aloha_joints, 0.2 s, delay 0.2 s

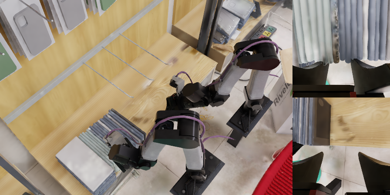R joints 44 98 21 40 15 45, 263 41 123, 73 36 -58, 7 -89 -46, 87. L joints 35 102 26 21 25 27, 278 315 74, 66 -5 -75, -2 -100 6, 50. Camera -104 596 1274, 36 -40 -84, -75 -67 0
[0.608, 1.786, 0.454, 0.363, 0.438, 0.472, 0.58, 0.775, 1.705, 0.367, 0.691, 0.265, 0.788, 0.99]

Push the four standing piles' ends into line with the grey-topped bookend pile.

[0.615, 1.773, 0.444, 0.364, 0.446, 0.478, 0.58, 0.775, 1.705, 0.367, 0.691, 0.265, 0.788, 1.00]
